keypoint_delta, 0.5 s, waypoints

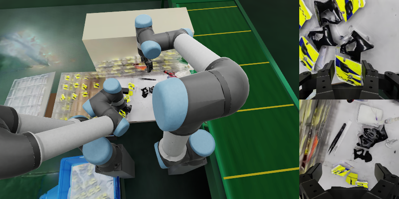R -31 721 627, 0 100 0, 41 0 -91, 85. L -178 879 399, 0 100 -1, 99 0 -11, 43. Camera 924, -1 88 48, 100 1 0

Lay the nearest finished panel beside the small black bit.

R500500500500499500500500500 L665491515461500500542500500
